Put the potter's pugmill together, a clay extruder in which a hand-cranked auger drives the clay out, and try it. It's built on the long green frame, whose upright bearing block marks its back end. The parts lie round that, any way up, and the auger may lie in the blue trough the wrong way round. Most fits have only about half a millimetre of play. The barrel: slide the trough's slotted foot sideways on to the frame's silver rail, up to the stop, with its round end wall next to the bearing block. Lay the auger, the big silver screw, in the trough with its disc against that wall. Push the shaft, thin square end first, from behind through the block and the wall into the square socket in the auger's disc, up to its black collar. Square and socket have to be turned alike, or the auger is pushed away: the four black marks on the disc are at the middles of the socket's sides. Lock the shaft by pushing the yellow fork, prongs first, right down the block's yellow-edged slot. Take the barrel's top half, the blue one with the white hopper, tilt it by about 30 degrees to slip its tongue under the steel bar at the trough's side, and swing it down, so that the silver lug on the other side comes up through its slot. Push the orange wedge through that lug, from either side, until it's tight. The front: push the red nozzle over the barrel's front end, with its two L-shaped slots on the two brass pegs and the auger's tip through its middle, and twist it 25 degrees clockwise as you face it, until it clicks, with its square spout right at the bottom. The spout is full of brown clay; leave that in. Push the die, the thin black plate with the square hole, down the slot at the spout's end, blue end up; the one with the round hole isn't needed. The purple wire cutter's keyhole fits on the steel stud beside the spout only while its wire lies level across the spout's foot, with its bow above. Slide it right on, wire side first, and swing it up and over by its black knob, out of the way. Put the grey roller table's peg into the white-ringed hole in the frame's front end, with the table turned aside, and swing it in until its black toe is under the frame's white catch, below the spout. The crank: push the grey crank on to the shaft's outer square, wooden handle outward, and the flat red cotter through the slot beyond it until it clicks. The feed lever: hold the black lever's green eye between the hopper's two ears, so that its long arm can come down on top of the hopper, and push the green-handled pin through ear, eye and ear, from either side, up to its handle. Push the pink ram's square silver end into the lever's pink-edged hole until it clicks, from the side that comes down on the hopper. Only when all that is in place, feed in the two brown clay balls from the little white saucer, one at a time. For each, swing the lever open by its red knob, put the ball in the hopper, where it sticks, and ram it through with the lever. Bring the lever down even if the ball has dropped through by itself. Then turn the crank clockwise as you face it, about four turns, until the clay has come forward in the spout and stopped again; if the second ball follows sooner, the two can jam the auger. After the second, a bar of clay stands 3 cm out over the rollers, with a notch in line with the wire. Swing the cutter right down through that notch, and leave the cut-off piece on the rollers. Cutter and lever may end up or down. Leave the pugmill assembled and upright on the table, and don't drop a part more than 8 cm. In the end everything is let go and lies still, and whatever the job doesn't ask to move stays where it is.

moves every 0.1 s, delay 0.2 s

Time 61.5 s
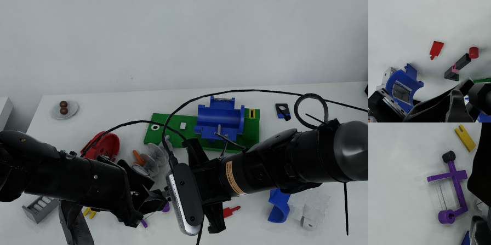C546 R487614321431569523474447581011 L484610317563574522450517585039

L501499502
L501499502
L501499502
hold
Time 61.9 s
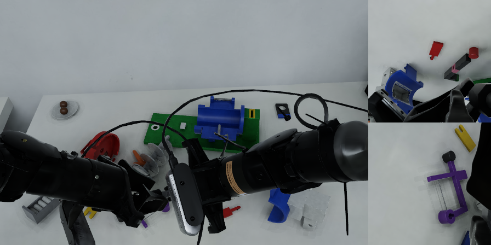C546 R487614321431569523474447581011 L484610317563575523450517585039

hold
hold
L500499501501501500461
L500499501501501500461
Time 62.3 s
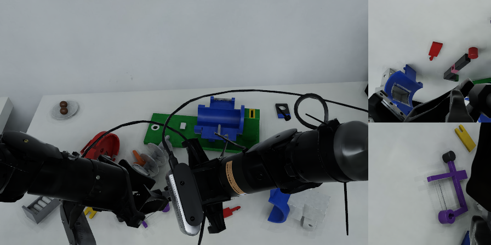C546 R487614321431569523474447581011 L484610318562575523450516585039

L500499501500500500476
L500499501500500500479
L500499501500500500479
L500499501501501500479
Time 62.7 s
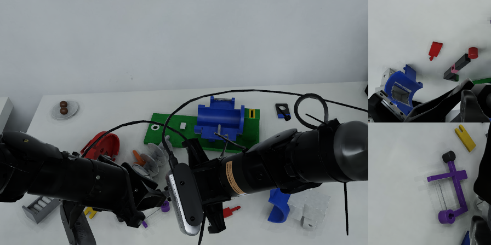C546 R487614321431569523474447581011 L484610318562575523450516585022

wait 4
R500500500500500500515
R500500500500500500515
R500500500500500500512
hold
L500501498
L500501498
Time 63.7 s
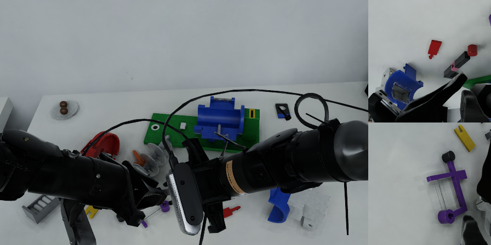C546 R487614321431569523474447581024 L484610318562575523451514586022

L500501498
R506494498
R512488496
R518485494
R522487493
R517494494
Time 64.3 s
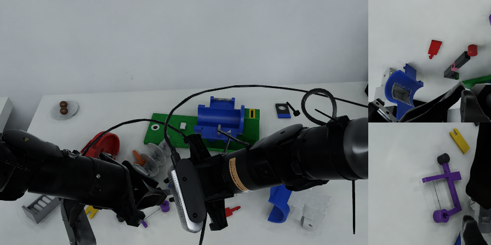C546 R488610321430568524475446580024 L484610318562575523451514586022

R510500496
R506504497
R505505498
R504505499
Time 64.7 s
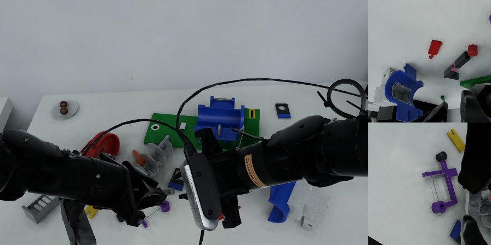C546 R492607319430567524475446580024 L484610318562575523451515586022

R504505499
R503504499
R502503499
hold
